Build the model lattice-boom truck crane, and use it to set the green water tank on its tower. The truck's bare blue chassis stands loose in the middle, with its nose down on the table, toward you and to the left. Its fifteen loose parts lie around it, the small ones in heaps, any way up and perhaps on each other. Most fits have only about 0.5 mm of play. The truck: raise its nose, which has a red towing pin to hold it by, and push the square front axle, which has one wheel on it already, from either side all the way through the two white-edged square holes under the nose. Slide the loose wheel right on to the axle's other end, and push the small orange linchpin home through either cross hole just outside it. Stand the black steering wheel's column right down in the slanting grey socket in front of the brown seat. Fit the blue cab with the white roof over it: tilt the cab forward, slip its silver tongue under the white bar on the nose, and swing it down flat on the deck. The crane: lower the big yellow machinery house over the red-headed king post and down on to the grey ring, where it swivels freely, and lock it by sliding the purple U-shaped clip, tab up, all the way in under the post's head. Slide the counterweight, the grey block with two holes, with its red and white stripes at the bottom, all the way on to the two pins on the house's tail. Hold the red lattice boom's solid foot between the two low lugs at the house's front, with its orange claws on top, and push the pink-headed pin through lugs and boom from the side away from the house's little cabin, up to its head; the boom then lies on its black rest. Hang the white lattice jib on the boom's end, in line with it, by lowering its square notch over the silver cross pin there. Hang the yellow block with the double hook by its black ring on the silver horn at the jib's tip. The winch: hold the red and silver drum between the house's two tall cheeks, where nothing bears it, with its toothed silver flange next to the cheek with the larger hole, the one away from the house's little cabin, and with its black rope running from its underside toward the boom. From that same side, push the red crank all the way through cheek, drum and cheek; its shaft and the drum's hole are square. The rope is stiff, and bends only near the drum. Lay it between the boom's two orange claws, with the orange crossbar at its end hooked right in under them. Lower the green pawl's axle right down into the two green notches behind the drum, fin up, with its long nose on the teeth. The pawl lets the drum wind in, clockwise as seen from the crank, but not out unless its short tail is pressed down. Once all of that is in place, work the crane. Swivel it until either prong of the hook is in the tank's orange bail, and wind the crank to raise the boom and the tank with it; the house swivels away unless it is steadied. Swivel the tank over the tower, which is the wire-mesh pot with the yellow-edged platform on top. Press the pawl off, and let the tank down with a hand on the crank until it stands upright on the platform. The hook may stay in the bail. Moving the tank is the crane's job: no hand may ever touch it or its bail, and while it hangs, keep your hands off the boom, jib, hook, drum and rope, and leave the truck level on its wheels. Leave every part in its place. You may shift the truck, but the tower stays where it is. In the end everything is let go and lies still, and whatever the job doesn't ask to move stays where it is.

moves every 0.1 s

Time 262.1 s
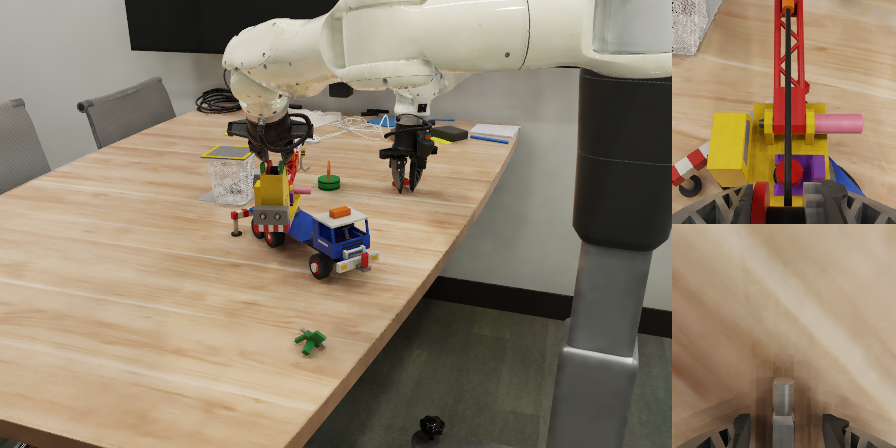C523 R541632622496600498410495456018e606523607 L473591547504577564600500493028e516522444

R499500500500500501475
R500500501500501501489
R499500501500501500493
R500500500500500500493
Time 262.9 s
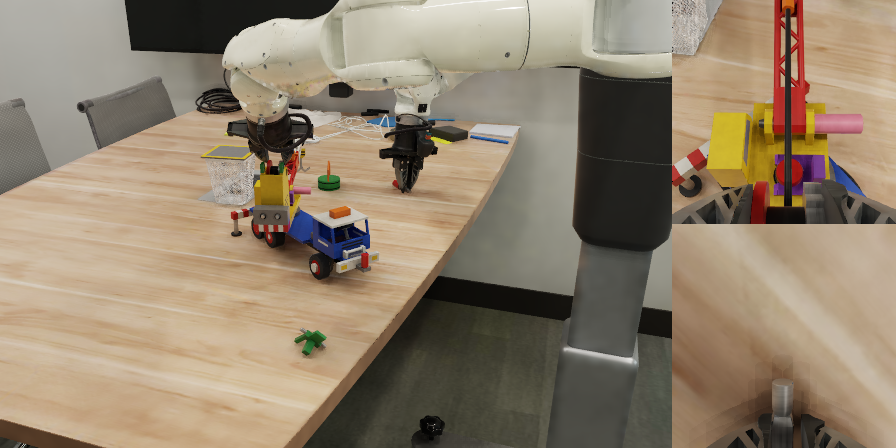C523 R541632623496600498410495456008e607522607 L473591547504577564600500493028e516522444

hold
R499489500500502500493
R500477500500504500493
R497481504501514501493
R495492506501523501493
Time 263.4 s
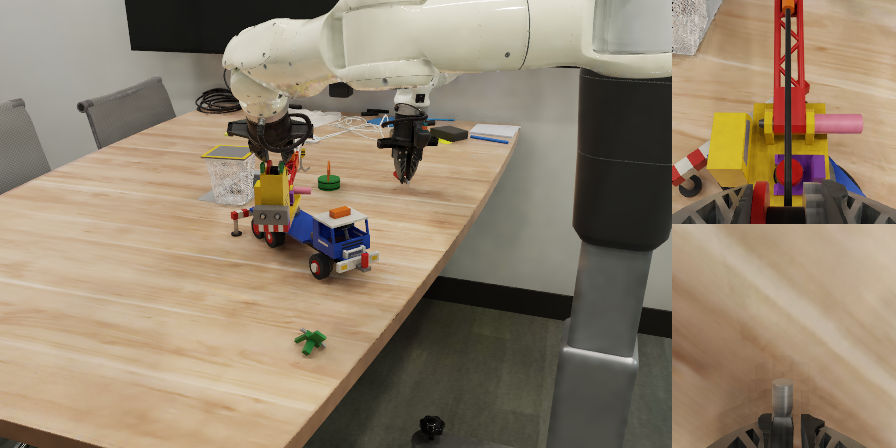C523 R540626623495600499405495471008e609521607 L473591547504577564600500493028e516522444

R497499505500526499493
R497500505500527499493
R496500505500527500493
R497500505500528500493
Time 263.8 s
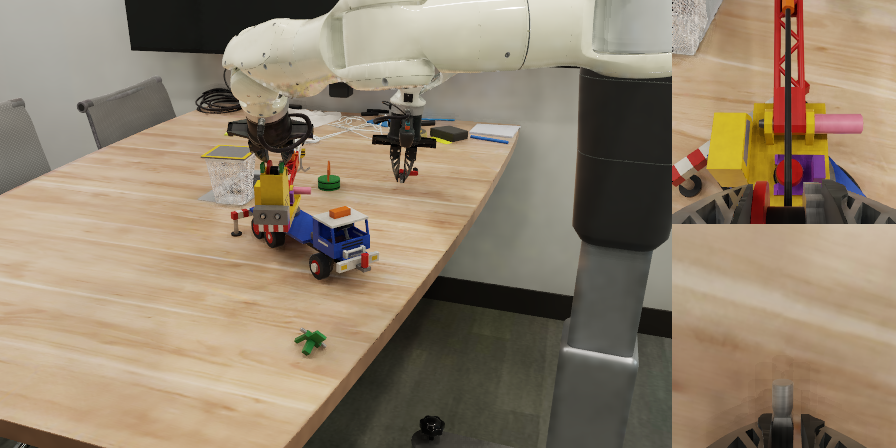C523 R538626625495600501400495506008e607521607 L473591547504577564600500493028e516522444

R497501506500528500493e498510499
R496501505500527500493e498511498
R496501504499527500493
R496501504500528500493
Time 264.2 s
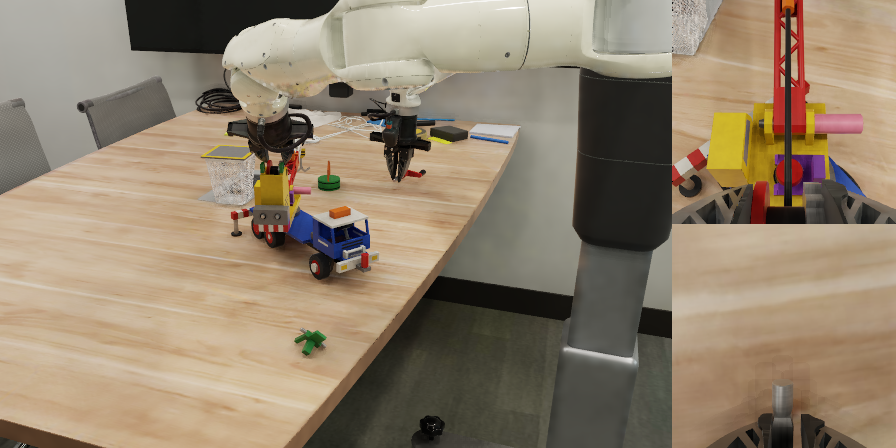C523 R537626628496600503414495551008e606525606 L473591547504577564600500493028e516522444

R496501506500528500493
R496501505500527501493
R496501506501527501493
R496501504500526501493
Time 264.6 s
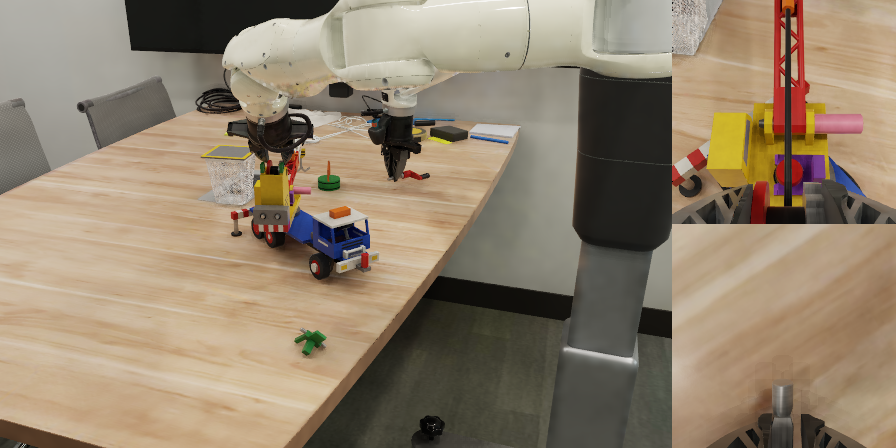C523 R535627630497600505442494581008e604527606 L473591547504577564600500493028e516522444

R496504503500519501493
R498506503500513500493
R500508501500507500493
R499508501
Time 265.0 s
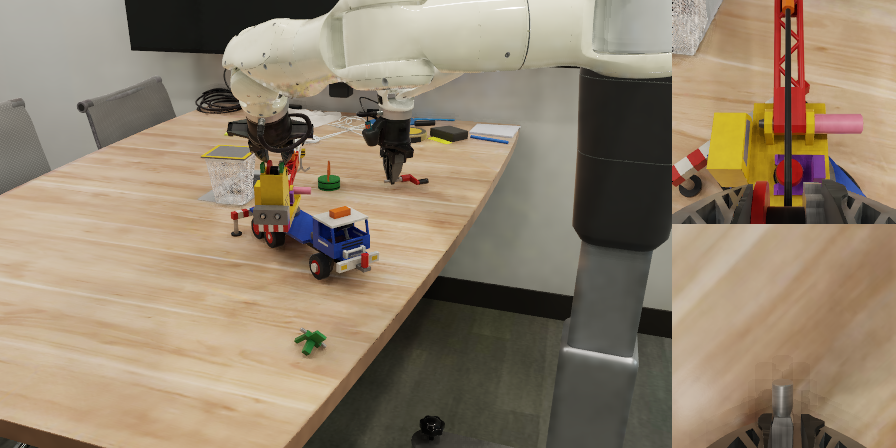C523 R535629631497600506456494590008e602530605 L473591547504577564600500493028e516522444

R500507500
R500505500
R500503500
R500502500
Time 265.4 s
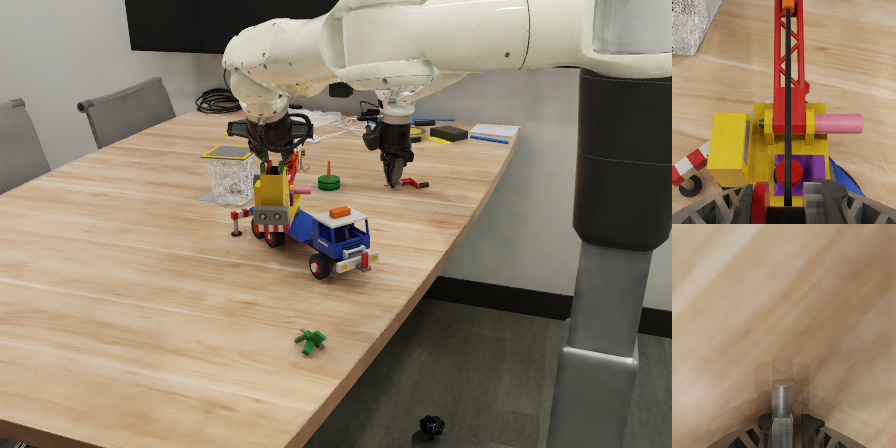C523 R535631631497600506456494590008e601531604 L473591547504577564600500493028e516522444

hold
hold
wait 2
R499500500500500500514
R499500500500500500508
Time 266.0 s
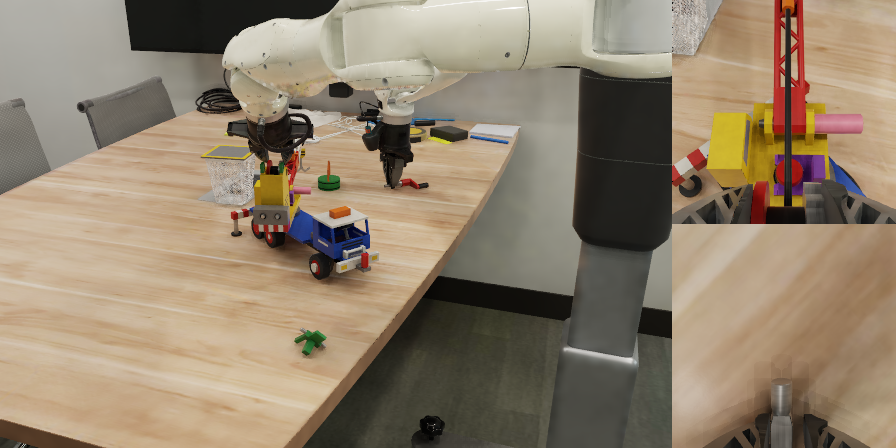C523 R535632631497600506456494590010e601531604 L473591547504577564600500493028e516522444

R500500500500500500505
hold
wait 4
R502488500
R504476499499500502500
